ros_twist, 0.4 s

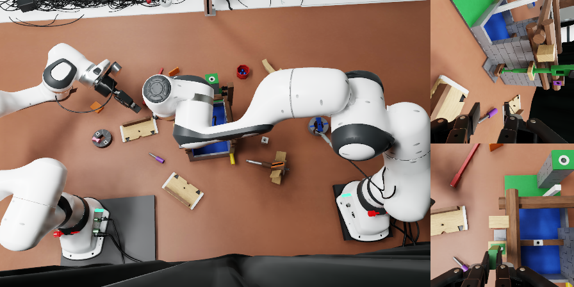R 299 154 228, 26 2 -97, 7 -100 0, 12. L 389 316 132, -50 -72 -48, -36 -34 87, 35. Camera -165 28 1171, 35 -1 -94, -6 -100 -1

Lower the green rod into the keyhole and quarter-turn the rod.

right_twist: {linear: {x: 0.001, y: 0.001, z: -0.001}, angular: {x: 0.00, y: 0.00, z: 0.00}}
right_gripper: {position: 0.000}
left_twist: {linear: {x: 0.000, y: 0.000, z: 0.000}, angular: {x: 0.00, y: 0.00, z: 0.00}}
left_gripper: {position: 0.036}
